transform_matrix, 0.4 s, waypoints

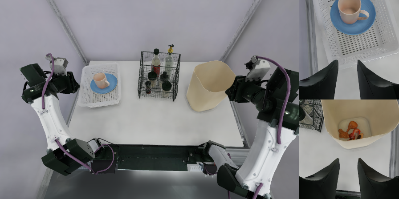R 210 -330 363, 84 8 -53, 9 -100 0, 28. L 287 409 290, 83 -8 -56, -9 -100 1, 30. Camera -123 10 837, 51 2 -86, 2 -100 -1
right matrix: 0.532 0.094 0.842 0.210 0.048 -0.996 0.081 -0.330 0.846 -0.003 -0.534 0.363; gripper: 0.028
left matrix: 0.557 -0.087 0.826 0.287 -0.041 -0.996 -0.078 0.409 0.829 0.010 -0.558 0.290; gripper: 0.030

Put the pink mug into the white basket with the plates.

done
